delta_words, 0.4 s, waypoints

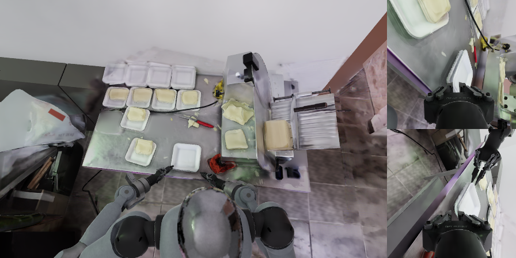R 39 1263 274, -64 59 49, -38 -80 47, 16. L -124 1260 312, 64 50 59, 39 -87 32, 16. Camera 1306, 0 92 39, 100 1 0

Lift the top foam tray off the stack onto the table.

R right 0 tipaway 0 close 1 L right 7 up 2 away 6 tipaway 0 close 1
